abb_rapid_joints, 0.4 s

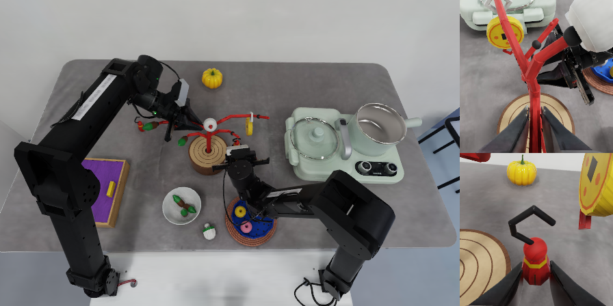R joints 46 107 41 43 34 13, 381 -48 79, 93 13 -36, 14 -99 2, 22. L joints -15 118 110 -71 50 76, 385 66 197, -8 -77 -64, -99 11 0, 8. Camera 0 6 770, 46 -4 -89, -1 -100 4
T_ROB_R: MoveAbsJ [46.1,107.3,41.3,43.4,34.3,13.1], vmax, fine, tool0;
T_ROB_R: g_MoveTo 21.8;
T_ROB_L: MoveAbsJ [-15.4,117.8,110.4,-71.1,50.5,76.3], vmax, fine, tool0;
T_ROB_L: g_MoveTo 7.8;

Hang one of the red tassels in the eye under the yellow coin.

T_ROB_R: MoveAbsJ [36.0,105.1,38.6,43.0,12.1,5.5], vmax, fine, tool0;
T_ROB_R: g_MoveTo 11.0;
T_ROB_L: MoveAbsJ [-15.8,118.1,110.1,-71.1,48.0,76.2], vmax, fine, tool0;
T_ROB_L: g_MoveTo 0.0;
